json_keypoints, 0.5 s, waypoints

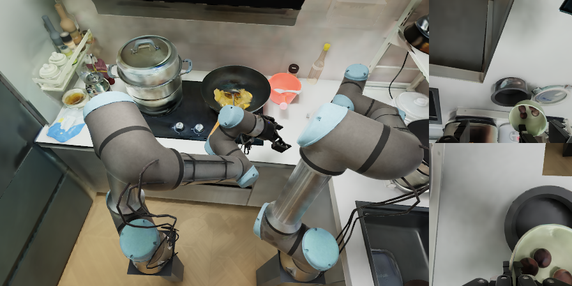R 542 -510 138, -2 -25 -97, -6 97 -25, 5. L 405 -216 221, 19 -76 -62, 97 24 0, 87. Camera -162 49 1031, 55 1 -84, 4 -100 1
{"right": {"points": [544.7, -479.5, 253.7, 543.2, -522.2, 140.8, 541.7, -497.6, 134.4]}, "left": {"points": [382.4, -124.0, 294.8, 457.2, -202.9, 221.0, 353.3, -228.4, 220.5]}}

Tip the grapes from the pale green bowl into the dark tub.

{"right": {"points": [482.0, -468.8, 241.6, 512.5, -535.7, 146.2, 513.4, -518.3, 136.4]}, "left": {"points": [381.5, -124.4, 295.1, 456.8, -202.6, 221.0, 352.8, -229.0, 220.9]}}
